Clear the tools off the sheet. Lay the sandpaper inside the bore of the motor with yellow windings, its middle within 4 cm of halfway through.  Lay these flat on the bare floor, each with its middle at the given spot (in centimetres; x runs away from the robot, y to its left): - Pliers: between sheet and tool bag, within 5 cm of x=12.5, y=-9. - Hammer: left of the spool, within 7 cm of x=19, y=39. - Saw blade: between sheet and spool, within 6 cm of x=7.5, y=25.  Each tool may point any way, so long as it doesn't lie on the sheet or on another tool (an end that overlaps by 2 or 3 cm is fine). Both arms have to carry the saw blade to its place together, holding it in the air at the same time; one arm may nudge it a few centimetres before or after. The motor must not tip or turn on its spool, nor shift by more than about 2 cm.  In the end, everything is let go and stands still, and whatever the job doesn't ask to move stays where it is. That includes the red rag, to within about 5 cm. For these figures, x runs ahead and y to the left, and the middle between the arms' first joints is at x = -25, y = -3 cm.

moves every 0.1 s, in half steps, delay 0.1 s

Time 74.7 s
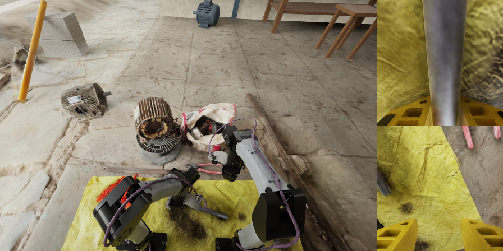C548 R548671329508600494548501587041 L490708309499600498472498404018

L427428517502484500490
L421436521502482498490
L445452516502490500490
L443464514502488500490
L437472516502484500490
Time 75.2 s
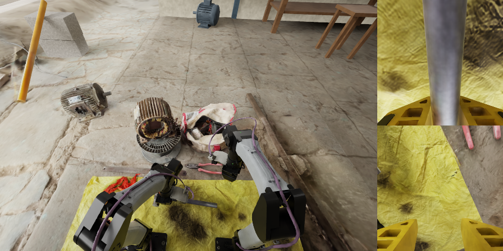C548 R548671329508600494548501587041 L476701311499600497485497401018

L419474521504476498490
L433478516504482500490
L435480510504486500490
L430482509502486500490
L415482514504478500490
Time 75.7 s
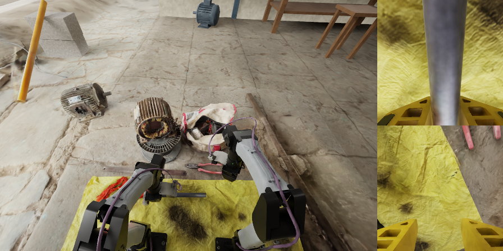C548 R548671329508600494548501587041 L461699315501600498504498400018

L433482512504484502490
L435482512504486502490
L429482517504486502490
L413480522504478502490
L431478525504484504490
